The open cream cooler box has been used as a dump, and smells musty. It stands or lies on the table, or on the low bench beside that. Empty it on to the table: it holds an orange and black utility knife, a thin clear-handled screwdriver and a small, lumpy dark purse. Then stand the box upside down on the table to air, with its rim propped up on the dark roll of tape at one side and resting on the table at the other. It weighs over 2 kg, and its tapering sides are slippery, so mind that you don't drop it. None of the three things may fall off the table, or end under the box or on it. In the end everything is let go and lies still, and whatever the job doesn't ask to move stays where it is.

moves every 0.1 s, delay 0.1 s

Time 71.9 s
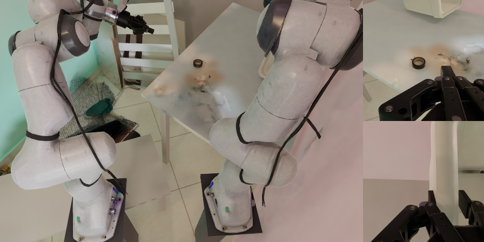C555 R656625482587526542483596477036e569570349 L475671497591542500499500400000e414606384

R454527492507498500490
R455526493507497500490
R457525495506497501490
R460523497505497501490
R460522499505497501490
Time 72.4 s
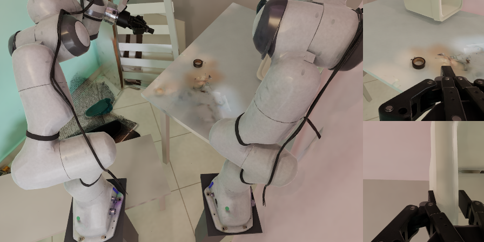C555 R652628478588521543486597481036e566569346 L475671497591542500499500400000e414606384

R460522499505497501490
R459523498505497501490
R459523498505497500490
R461521499505497501490
R463520501504497501490
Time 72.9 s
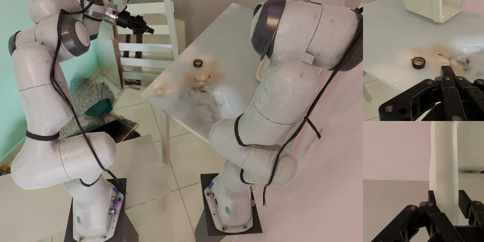C555 R650629476588519543488598483036e565568345 L475671497591542500499500400001e414606384

R464519503504497502490
R465518504504497502490
R465518504504497502490
R465518504504497502490
R468518504504497502490
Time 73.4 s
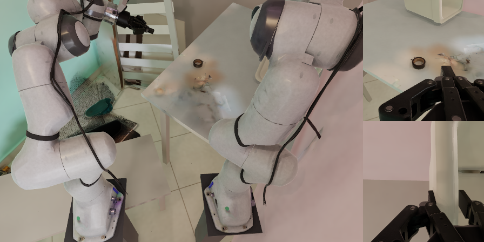C555 R647630475589517543489598483036e564568345 L475671497591542500499500400000e414606384

R475516504504497503490
R483514503503498504490
R491511502502499503490
R496509502
R500507501
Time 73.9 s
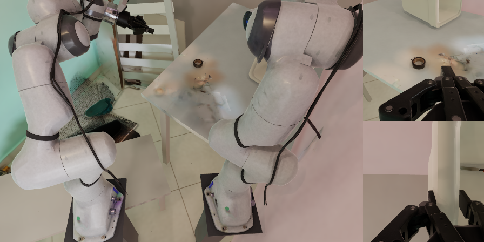C555 R640632476587517546488598486036e563567344 L475671497591542500499500400000e414606384

R501506501
R501506501
R500516499498500504490
R498527498496500506490
R498528497496500506490
R499529497496500506490
R500529496496500506490
R500531496496501505490
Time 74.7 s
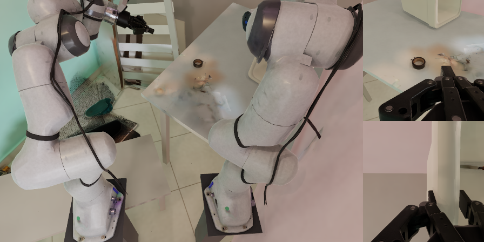C555 R640633477587518546488598486036e563567344 L475671497591542500499500400000e414606384

R501532496496501505490
R501533495495501505490
R499533492497501504490
R496534488498501503490
R493536484499501502490
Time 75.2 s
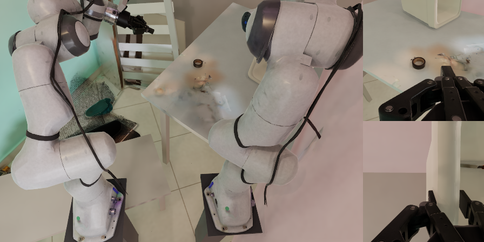C555 R639633477586517547488598487036e562567344 L475671497591542500499500400000e414606384

R490538480500502501490
R485540475500502500490
R479541470500501499490
R475542464500501497490
R471542459501502497490
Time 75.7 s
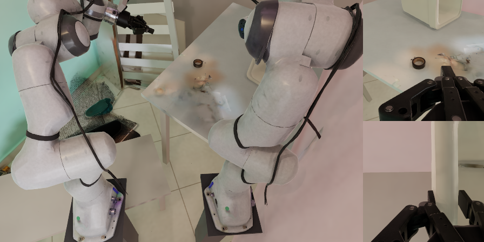C555 R636633474587509548493600494038e561567343 L475671497591542500499500400000e414606384

R467545454502502496490
R462548446504502494490e484497487
R463549447503502495490
R470552453499502499460
R473555455498501501460
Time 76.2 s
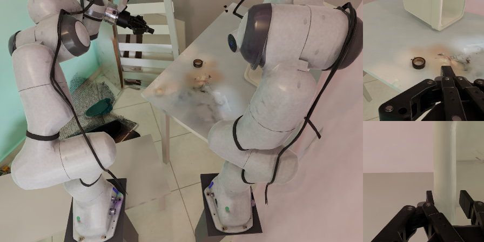C555 R627631467588495548503600504041e557566339 L475671497591542500499500400000e414606384

R473558455499501500460
R478560459
R481559458498503500460
R485558457498504500460e498501504
R487557456498505501460
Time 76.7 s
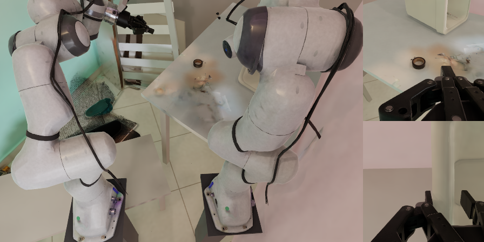C555 R622632465586491550506600507045e555565337 L475671497591542500499500400000e414606384

R482561453498504501460
R487563458496503503490
R489563458495504504490
R495564464493503506490
R499566469491503507490
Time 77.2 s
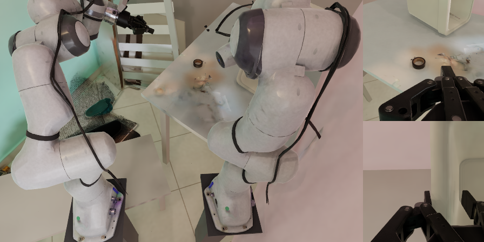C555 R617631460586483549512598513047e553565336 L475671497591542500499500400000e414606384

R501567471491504508490
R501569472491504508490
R501569472491504508490
R502569472491504508490
R502569472491504508490
R502569472491504508490
R502569472491504508490
R502569472491504508490
R502569472490504508490
R500500500500500500490
hold
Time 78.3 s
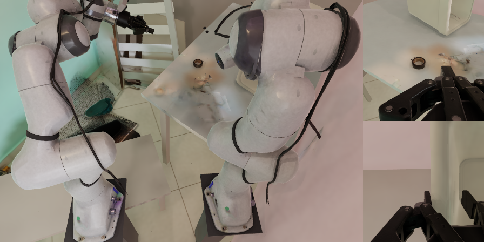C555 R617631460585483549512598513047e553565336 L475671497591542500499500400000e414606384

hold
R502499499
R508497501
R508497501
R508497501500502499520
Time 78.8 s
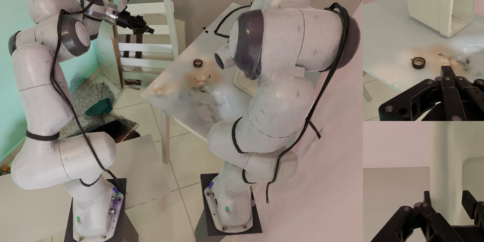C555 R616632461585484550511599513048e553565336 L475671497591542500499500400000e414606384

R508497501500502499520
R508497501500502499520
R508498501500502499519
R507505501498502501506
R506508500497501501500
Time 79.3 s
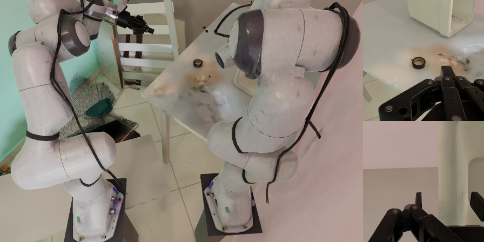C555 R617629461585481550513598516069e553565336 L475671497591542500499500400000e414606384

R506508500497501501500
R506508500497501501500
R506508500497501501500
R506508500497501501500
R505508500
R504508500
R502509501496501504500
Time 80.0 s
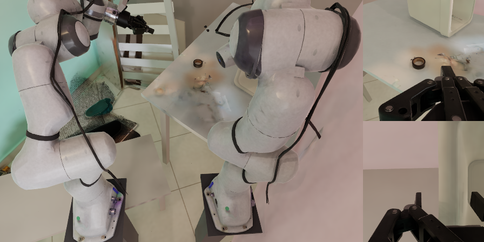C555 R618629461585482549513598514069e553565336 L475671497591542499499500400000e414606384

R500509503493502507500
R498509504490502510500
R496509503487503513500
R494508501486503515500
R493507499486504515500
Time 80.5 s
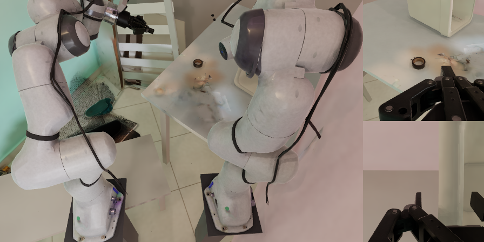C555 R621630464587494548505600503069e553565335 L475671497591542499499500400000e414606384

R493506498487503515500
R492508498487503514500
R492509497491502511500
R492507497495501507500
R491505497498501504460
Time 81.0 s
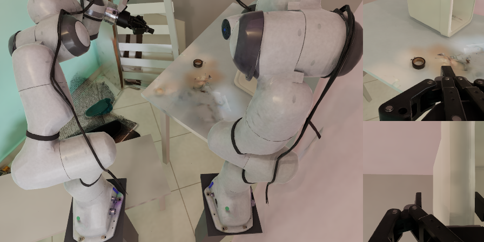C555 R621631465589515544490599488069e553565332 L475671497591542499499500400000e414606384

R491504496499501503460
R491504496500501503460
R493500497500501502460
R493497498501501501460
R494496498501500500460
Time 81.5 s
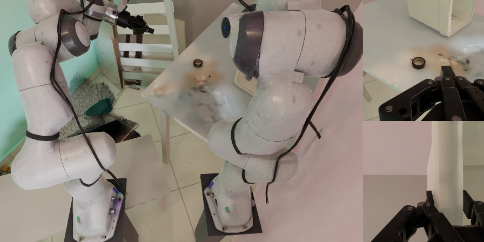C555 R620633464588518543487598486041e553565332 L475671497591542499499500400000e414606384

R495495498501500500460
R496495498
R496495498
R497494498
R497494498
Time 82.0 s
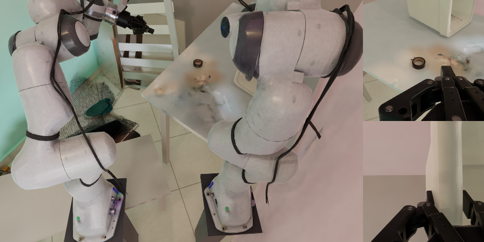C555 R620634464588519543486598487040e553565333 L475671497591542499499500400001e414606384

R504494504
R511494511
R518494517
R525495524
R531496530
R535499534
R536504535
R535509534
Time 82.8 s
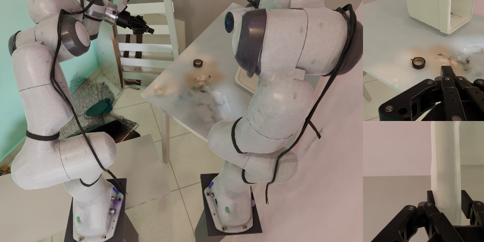C555 R625630469588518543486598488039e555565335 L475671497591542499499500400000e414606384

R533510532
R527510527
R524510525
R522510522
R521510522
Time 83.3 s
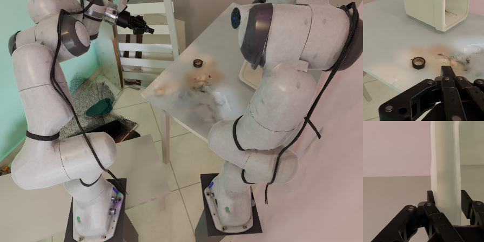C555 R630630473589518543486598488039e558566340 L475671497591542499499500400000e414606384

R522510522
R523510522
R523510522
R522510521
R519510518
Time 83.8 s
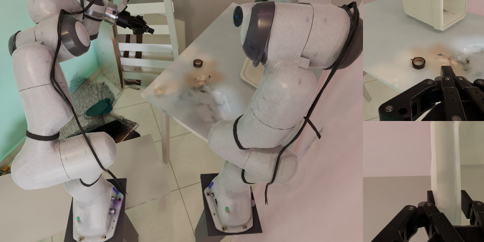C555 R633630476589518543485598488039e560567342 L475671497591542499499500400000e414606384

R517511517
R516511515
R515511515
R515511514
R514510513
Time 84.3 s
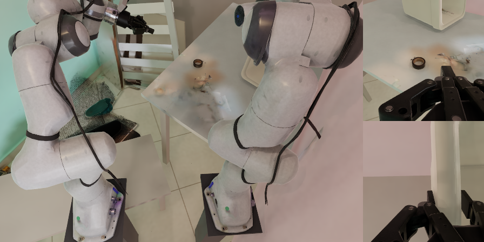C555 R634630477588518543486598488039e561567343 L475671497591542499499500400000e414606384

R511510510
R507509507
R504509505
R503509504
R503508503
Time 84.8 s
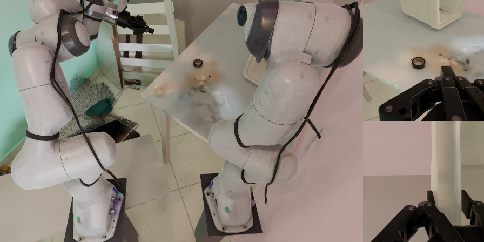C555 R636630479588517543487598488039e562568346 L475671497591542499499500400000e414606384

R503508503
R500512500
R496516497
R493520493
R489523490
R490522490
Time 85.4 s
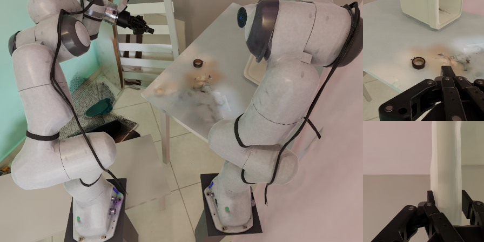C555 R636631479588516544488599488039e563568346 L475671497591542499499500400000e414606384

R488524488498500502490
R488524487
R488524486
R489521486
R488523485
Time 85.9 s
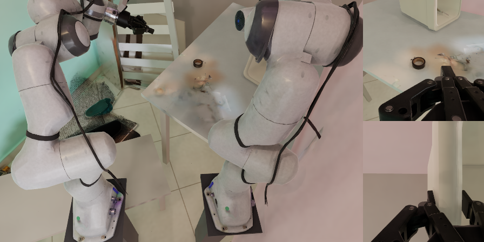C555 R635633479588516544488598487038e562568346 L475671497591542499499500400000e414606384

R486526483
R485528482
R484530480499501503490
R484530480499501503490
R485530480498501503490
R485530481498501503490
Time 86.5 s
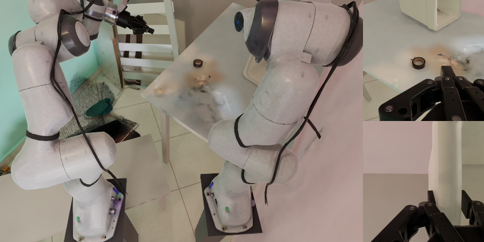C555 R635633479588515544489599488038e562568346 L475671497591542499499500400000e414606384

R485530481498501503490
R485530481498501503490
R485530481498501503490
R485530481498501503490
R485530481498501503490
R484530480500501501490
R484531480502501499490
R482531478504501496490
R480532477505500495490
R478532474505500495461
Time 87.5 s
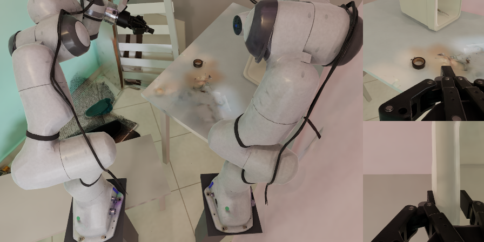C555 R634633478589510545493599493039e562568346 L475671497591542499499500400000e414606384

R475532472504500495461
R472533470503500496460
R470533467503500496460
R467534464504499496460
R464535461504499496490
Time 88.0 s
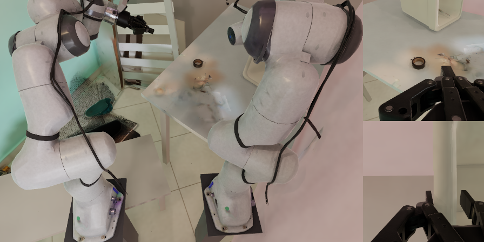C555 R631632475590498544502600501043e561568346 L475671497591542499499500400000e414606384

R462536459503498497490
R460538458503498497490
R465539463500497499490
R467540464500497499490
R469541466499497500490
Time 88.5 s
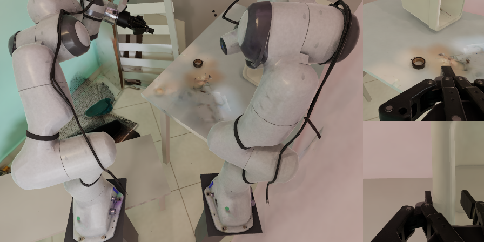C555 R625631469590488542509599509045e558567345 L475671497591542499499500400001e414606384

R469542467499497500490
R472542470498497501490
R474542471498497501490
R475543472498497501490
R475543472498497501490
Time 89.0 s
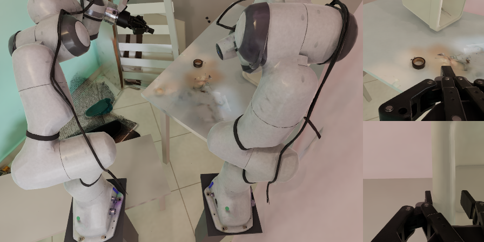C555 R621630465590482541513598513045e557567344 L475671497591542499499500400001e414606384

R474543472498497501490
R474543472498496501490
R476544473497496502490
R478544476496496502490
R481544478496496503490
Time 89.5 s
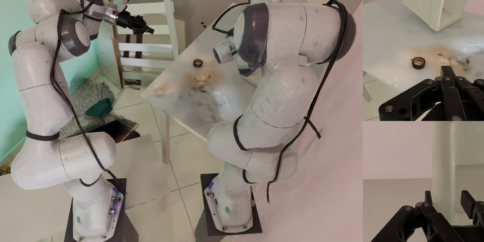C555 R619630463589479540516597516045e556567344 L475671497591542499499500400001e414606384

R482544479495496503490
R482544480495496504490
R482544480495496504490
R482544480495496504490
R482544480495496504490
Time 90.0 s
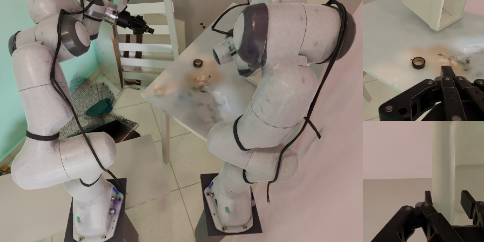C555 R619630462589478540516597516045e556567344 L475671497591542499499500400001e414606384

R482544480495496504490
R477545474496496503490
R471546468497496501490
R465547462498496500490
R462548458499497500490
R461550457498497501490
R461551457498497501490
R462553457498497502490
